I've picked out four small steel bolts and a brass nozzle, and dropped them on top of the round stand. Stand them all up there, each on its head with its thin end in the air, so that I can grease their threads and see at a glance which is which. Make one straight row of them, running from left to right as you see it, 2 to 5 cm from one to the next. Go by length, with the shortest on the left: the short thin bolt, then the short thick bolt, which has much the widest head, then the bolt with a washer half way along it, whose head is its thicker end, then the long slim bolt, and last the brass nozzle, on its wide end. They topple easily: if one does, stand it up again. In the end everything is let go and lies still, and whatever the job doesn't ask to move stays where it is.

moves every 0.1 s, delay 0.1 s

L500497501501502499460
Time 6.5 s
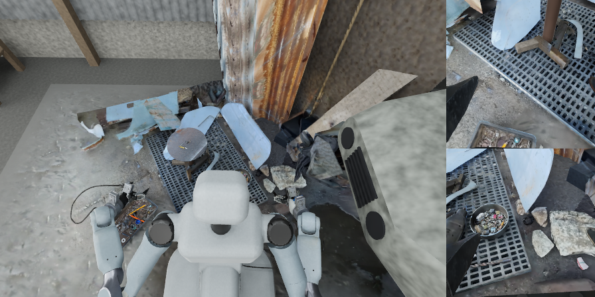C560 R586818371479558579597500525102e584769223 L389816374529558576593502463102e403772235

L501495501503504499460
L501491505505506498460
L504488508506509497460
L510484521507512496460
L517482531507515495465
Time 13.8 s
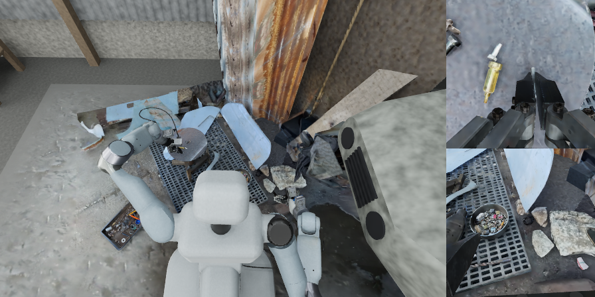C560 R586818371479558579597500525102e584769223 L439830434542591506508503400005e391710358

L500501500500500500508
L500502498
L500501497499500505500
L500499497498500511500
L500497497498501518500
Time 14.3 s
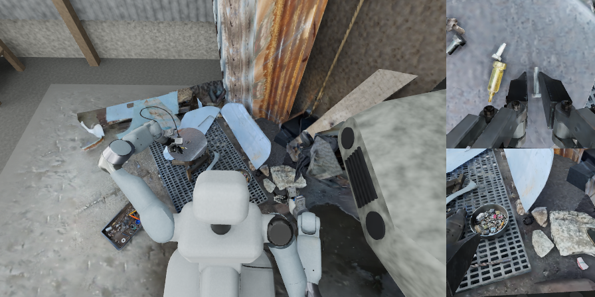C560 R586818371479558579597500525102e584769223 L439830435535594505509503400013e395708360

L500495498498501521500e523482512
L501493499498501525500e533482517
L504492501499500528500
L506492502499501526500
L503495501499501522500
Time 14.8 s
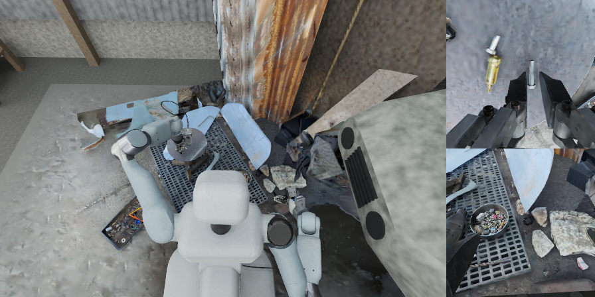C560 R586818371479558579597500525102e584769223 L438828434489599501508502400013e411700368

L498497502499500517500
L499498502499500512500
L499498503500500506500
L500498503e510495501
L499498502e506495500
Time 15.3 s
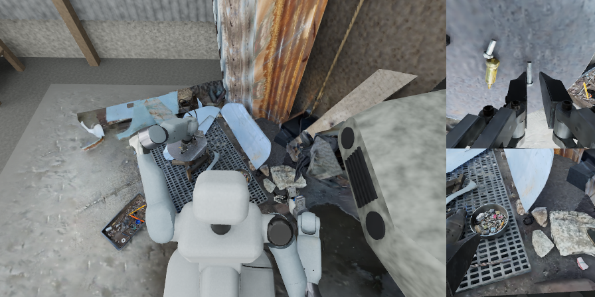C560 R586818371479558579597500525102e584769223 L438828433472596499508501400013e425698374

L499496504
L501497503
L502497503
L501498502
L501498502
hold
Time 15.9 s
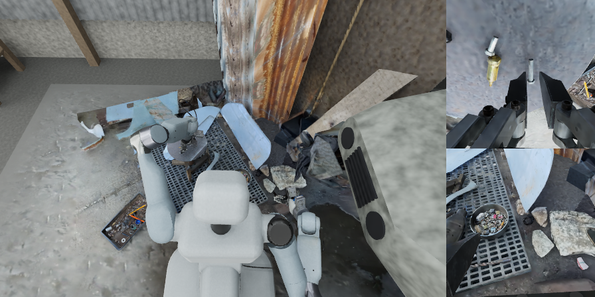C560 R586818371479558579597500525102e584769223 L438827434471596500508502400013e427697374

hold
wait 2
L499504500499498500500
L499508501499496500500
L498509500
L498507499e509501503
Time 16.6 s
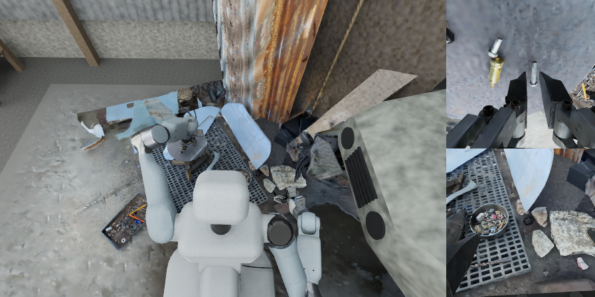C560 R586818371479558579597500525102e584769223 L438829434471596498511501401013e428698374

L499504500e510498502
L497502501
L497503500500500501486
L498503500500500501486
L499503499499500500493
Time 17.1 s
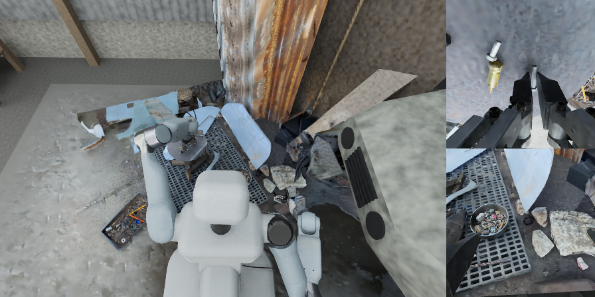C560 R586818371479558579597500525102e584769223 L438830435471596498511501401004e430698375

L499502499
L499502499
L499502499
L499502499
L499502499
L499502499
L499502499
L500497500
L501491500500498499497
L503486502501492493497
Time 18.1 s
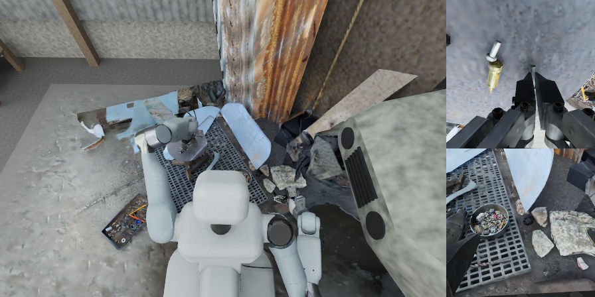C560 R586818371479558579597500525102e584769223 L438829435472596497512501401004e427698374

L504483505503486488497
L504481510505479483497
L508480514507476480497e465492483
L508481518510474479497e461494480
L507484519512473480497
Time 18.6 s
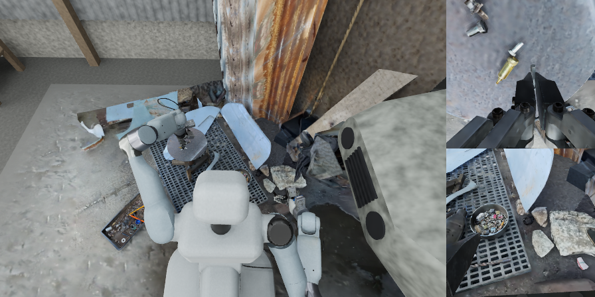C560 R586818371479558579597500525102e584769223 L442820441503600504549502413004e412697367

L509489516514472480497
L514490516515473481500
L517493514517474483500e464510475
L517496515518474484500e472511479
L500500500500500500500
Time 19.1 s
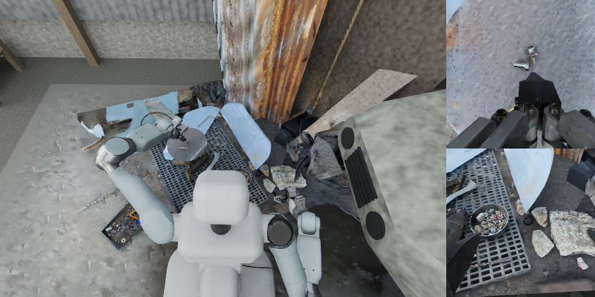C560 R586818371479558579597500525102e584769223 L446815453522588543587502451000e392701355

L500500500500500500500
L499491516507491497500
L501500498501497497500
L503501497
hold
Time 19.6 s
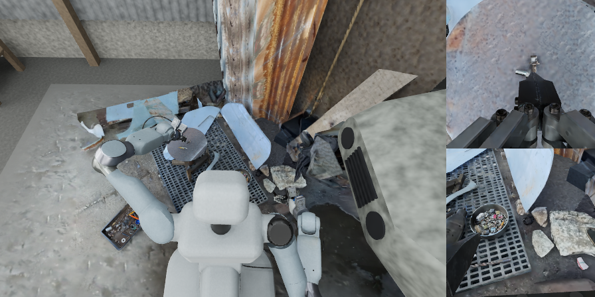C560 R586818371479558579597500525102e584769223 L446816452522588542587502450000e391702354

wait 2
L500495500498504502514
L500490500496507503513
L500485501493513506511
L499484498489518509500e540470519
L499486495487525514500e557467526
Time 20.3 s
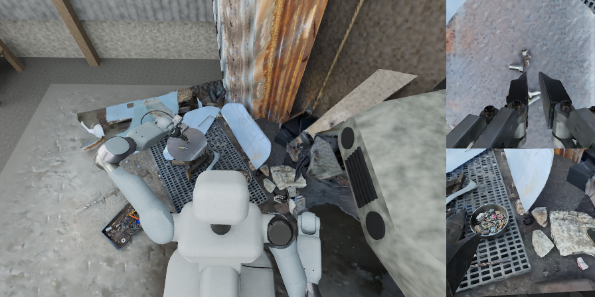C560 R586818371479558579597500525102e584769223 L448812449523594526575500434013e400697358

L495489493487530520500
L495498491488531522500
L498505490489532522500
L498515489492530522500
L499520490495528522500
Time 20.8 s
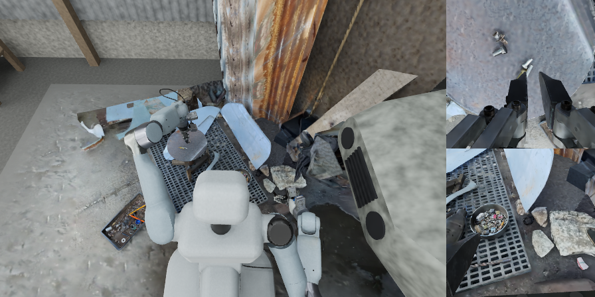C560 R586818371479558579597500525102e584769223 L447812444491600500525503403013e428689370

L499522490496523518500
L499522492497518514500
L496517495499511509500e506511506
L498513496499508506500e496510504
L501507497499503501500
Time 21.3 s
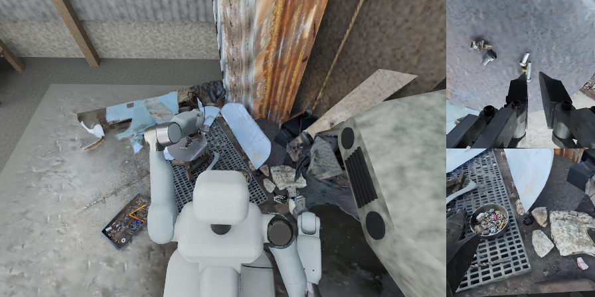C560 R586818371479558579597500525102e584769223 L445821442468595503495502400013e441692374

L502503497
hold
hold
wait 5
L498505503
L495509506499501501500
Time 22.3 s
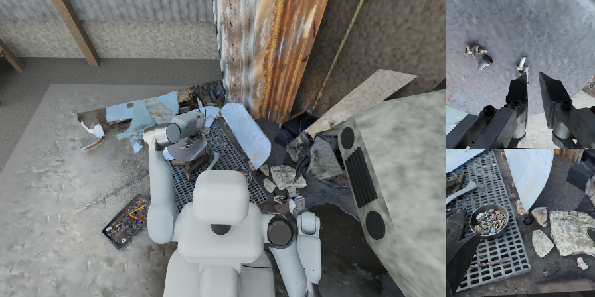C560 R586818371479558579597500525102e584769223 L446822441469595503494501400013e440694375

L494512504
L495512502e490513504
L497510501e488512503
L499509500
L500506501
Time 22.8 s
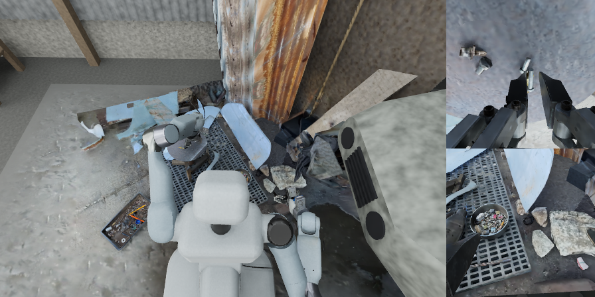C560 R586818371479558579597500525102e584769223 L444827442468595502494500400013e438699377

L498505501
L499503501500500500487
L499501501500500500487
L499501501500500500494e493503500
Le493503500
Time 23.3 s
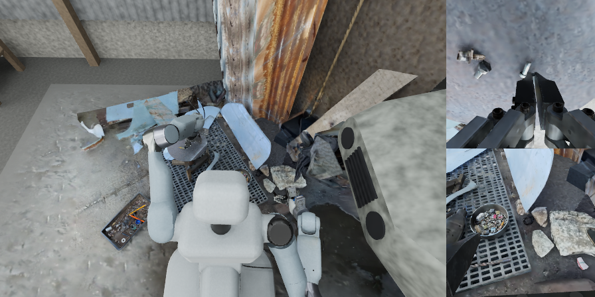C560 R586818371479558579597500525102e584769223 L443828442468595502493500400004e437700377

hold
hold
hold
hold
hold
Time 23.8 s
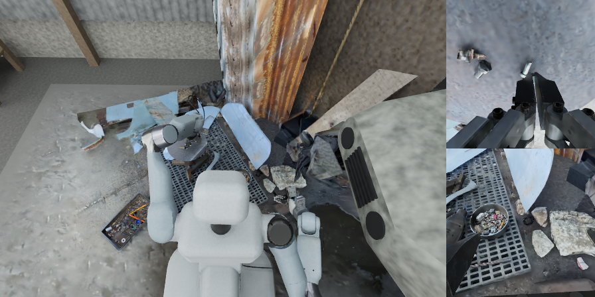C560 R586818371479558579597500525102e584769223 L443828442468595502494500400004e436701377

hold
hold
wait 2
L501494500500499499497
L502489501500499498497
L504482504500497490497
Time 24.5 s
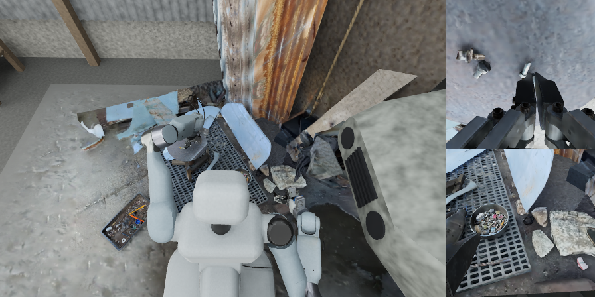C560 R586818371479558579597500525102e584769223 L443827442469595501495500400004e432701376

L505479507500494483497
L504478514501491476497
L509478518502489471497e445512485
L508481523504488468497e442522484
L512486524505488466497
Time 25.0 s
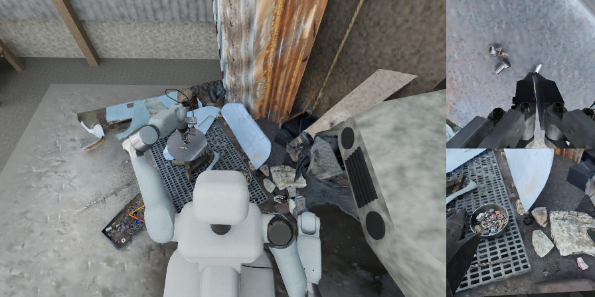C560 R586818371479558579597500525102e584769223 L448817448515599502510501401004e413704370

L511492524506487466497
L510496524507487466497
L508501522508488467497
L508505521509488467497e471555483
L507509518510488469497e477558483
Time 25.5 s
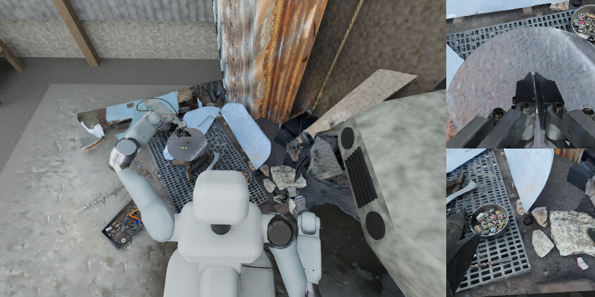C560 R586818371479558579597500525102e584769223 L454815460567570524532502405004e395723362

L506513516511488470497
L504514510510490476497
L500517505508492481497
L499511503506495487497
L500511501503497493497
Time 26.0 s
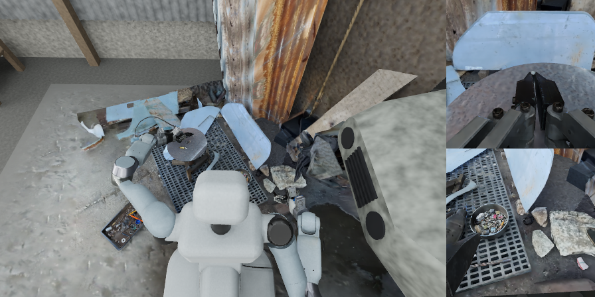C560 R586818371479558579597500525102e584769223 L455821465583533545548501412004e390745357

L502502502502499497497
L502500502
L502497502
L503497501
L502498501
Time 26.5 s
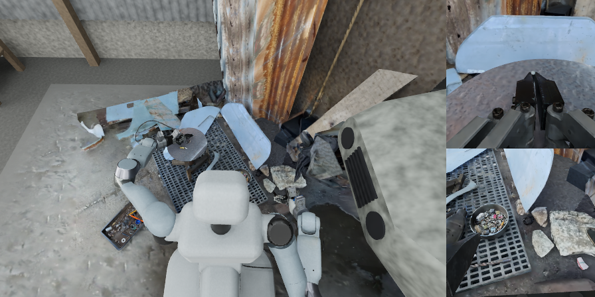C560 R586818371479558579597500525102e584769223 L455822465583530547549501413004e391749356

L502498501
L502498501
L501498501
hold
hold
hold
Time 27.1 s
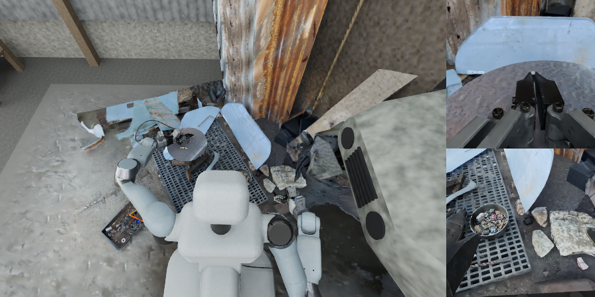C560 R586818371479558579597500525102e584769223 L456822466583530547548501412004e391749357

hold
L499502499499499501497
L498505499498499503497
L497506498499499503497
L497505499
L498505498
L498505498
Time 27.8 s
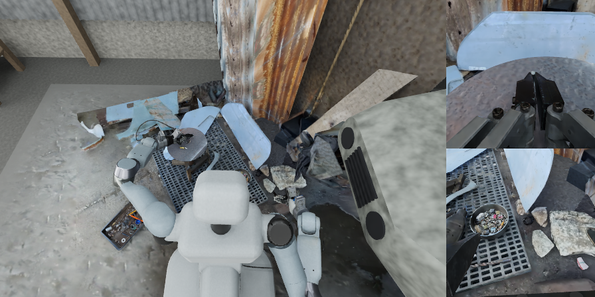C560 R586818371479558579597500525102e584769223 L456823466582532547549502413004e391748356

L498505499499500501514
L499503499499500500513
L499502499499500500510
L499502500
hold
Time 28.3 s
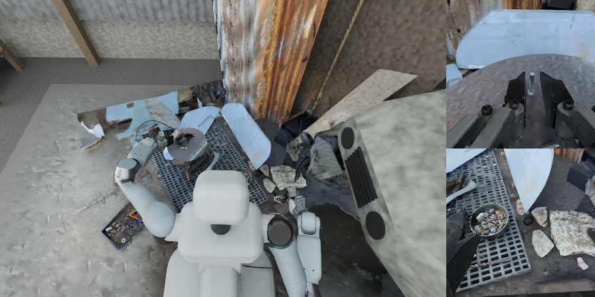C560 R586818371479558579597500525102e584769223 L455824466582533547549501413015e390748356

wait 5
L497496497
L493492495
L490488495497504507500
L490486494494508513500
L492479497493513520500
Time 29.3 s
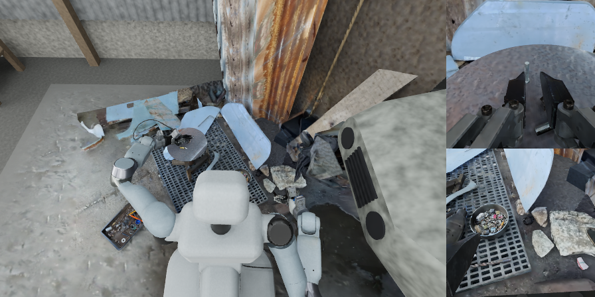C560 R586818371479558579597500525102e584769223 L452822462581544540544500410015e391741358

L491483495491517527500
L493482499493520532500
L493483500494522534500
L492487499497523535500e543470527
L492491499501525535500e542474522
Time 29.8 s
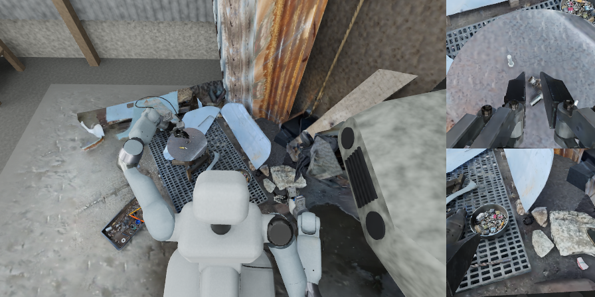C560 R586818371479558579597500525102e584769223 L448818458548588503506501400015e404723369

L497494497504527531500
L498498495506529531500
L497504493508529527500
L499507491508530523500
L498511491507526517500
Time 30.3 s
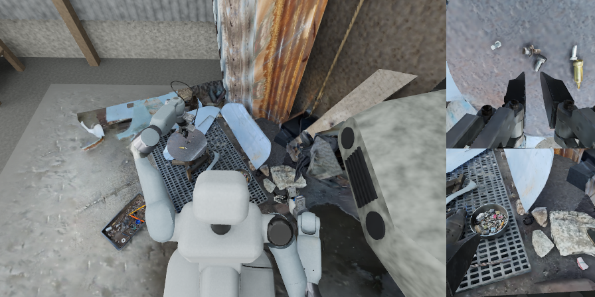C560 R586818371479558579597500525102e584769223 L444819456497600504455502411015e419711375

L501512493506522511500
L499511495503515507500e496497498
L500509496502510504500e495502499
L502505498501504500500
L501502497
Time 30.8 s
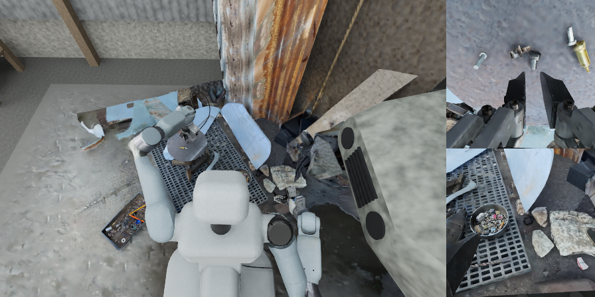C560 R586818371479558579597500525102e584769223 L445823455487598513434501425015e420707374

hold
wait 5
L499505500498502500500
L498510500497504500500
L497512502
L498512503
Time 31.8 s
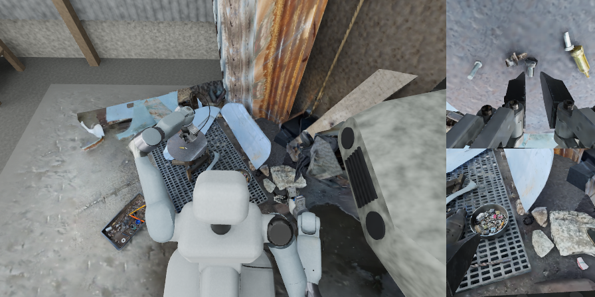C560 R586818371479558579597500525102e584769223 L444826455488599511432500427015e420709375

L499510502
L499508502
L499505502
L499504502
L500503502
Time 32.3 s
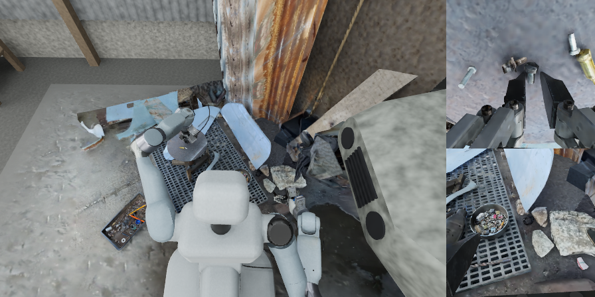C560 R586818371479558579597500525102e584769223 L443830455488599511432500427015e420711376

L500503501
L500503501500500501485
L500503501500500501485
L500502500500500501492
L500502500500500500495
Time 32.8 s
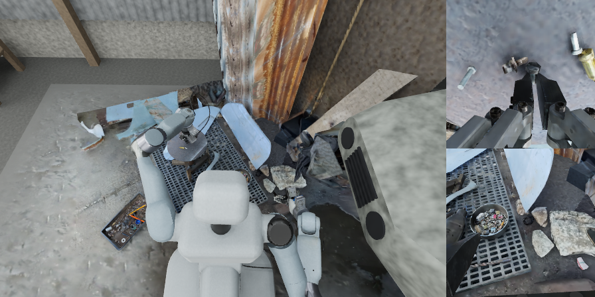C560 R586818371479558579597500525102e584769223 L443830455488599511432499427006e421711376

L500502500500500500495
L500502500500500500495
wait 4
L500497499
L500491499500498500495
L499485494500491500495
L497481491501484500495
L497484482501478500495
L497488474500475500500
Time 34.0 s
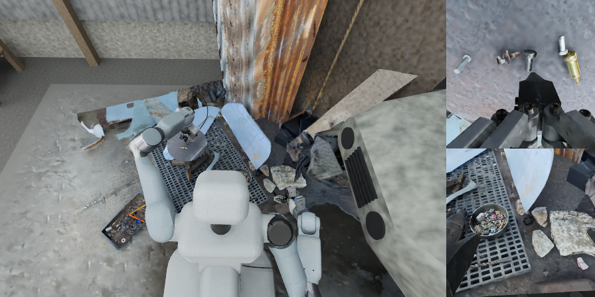C560 R586818371479558579597500525102e584769223 L442825451485599508451500413000e418709374

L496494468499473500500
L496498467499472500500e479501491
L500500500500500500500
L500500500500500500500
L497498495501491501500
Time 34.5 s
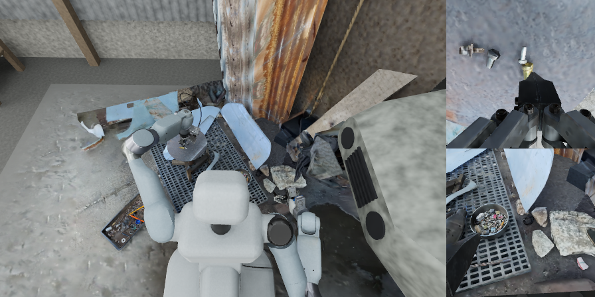C560 R586818371479558579597500525102e584769223 L440824443482598503477499403000e413707372

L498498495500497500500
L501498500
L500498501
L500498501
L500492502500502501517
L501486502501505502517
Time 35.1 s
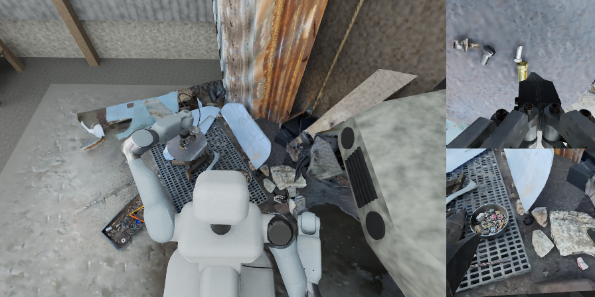C560 R586818371479558579597500525102e584769223 L440823441482598502479499402003e413706371

L505481507502511503514
L509480510502516505500
L513488517503522507500
L516497522504526507500
L511509517503522506500
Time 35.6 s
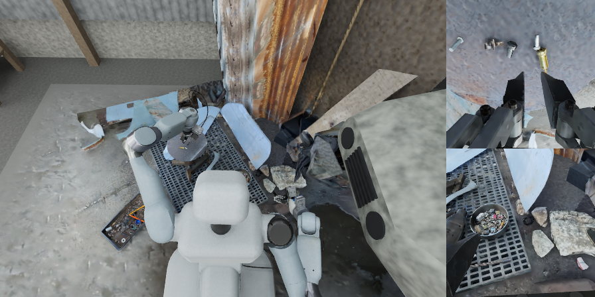C560 R586818371479558579597500525102e584769223 L444816449476596515448500414017e417702372

L506516512503516505500
L501517505502510503500e500511503
L500514500500506502500e496510502
L500508499
L501503500
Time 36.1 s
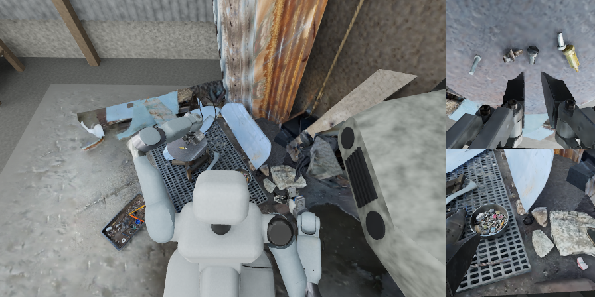C560 R586818371479558579597500525102e584769223 L445822452474594522434500425017e419705374

hold
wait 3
L500504500496500495500
L499508500492500490500
L494507502491499489500
L495506503491499490500
